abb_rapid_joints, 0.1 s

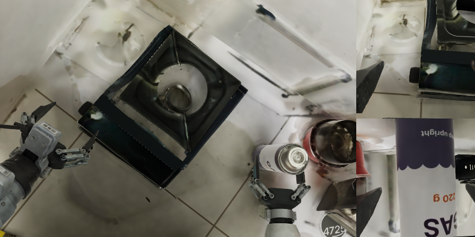R joints -82 52 -16 74 -148 -40 -27, 328 -275 77, 95 7 -32, -7 100 0, 101. L joints 101 -57 -23 -113 -18 17 5, 334 189 179, 71 -32 -63, -41 -91 0, 101. Camera 289 53 869, 11 -9 -99, 17 -98 11
T_ROB_R: MoveAbsJ [-82.0,51.9,-16.1,74.2,-148.0,-40.5,-27.4], vmax, fine, tool0;
T_ROB_R: g_MoveTo 100.9;
T_ROB_L: MoveAbsJ [101.2,-57.0,-22.8,-113.0,-17.9,17.3,4.6], vmax, fine, tool0;
T_ROB_L: g_MoveTo 100.8;

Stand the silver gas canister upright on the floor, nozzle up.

T_ROB_R: MoveAbsJ [-81.9,51.9,-16.0,74.5,-147.9,-40.5,-27.3], vmax, fine, tool0;
T_ROB_R: g_MoveTo 101.4;
T_ROB_L: g_MoveTo 101.4;
